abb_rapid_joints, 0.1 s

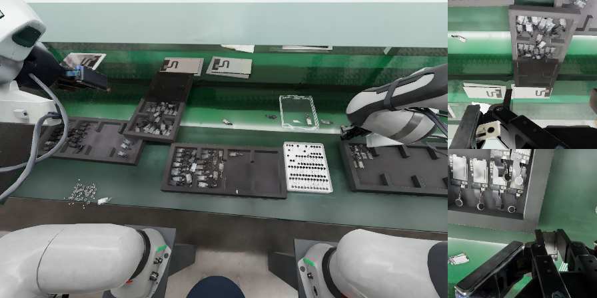R joints -25 8 8 -147 8 162 -34, 467 -439 68, 14 2 -99, -18 98 0, 21. L joints 4 -64 7 -159 1 127 9, 350 366 400, 51 -1 -86, 0 100 -2, 88. Camera 43 10 704, 47 7 -88, 8 -100 -3
T_ROB_R: MoveAbsJ [-24.9,7.7,8.4,-146.6,7.7,161.7,-33.9], vmax, fine, tool0;
T_ROB_R: g_MoveTo 21.3;
T_ROB_L: MoveAbsJ [4.4,-63.7,7.1,-159.3,0.7,126.6,9.1], vmax, fine, tool0;
T_ROB_L: g_MoveTo 87.9;

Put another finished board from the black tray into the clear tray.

T_ROB_R: MoveAbsJ [-21.6,9.5,9.5,-145.4,8.5,165.6,-26.6], vmax, fine, tool0;
T_ROB_R: g_MoveTo 0.0;
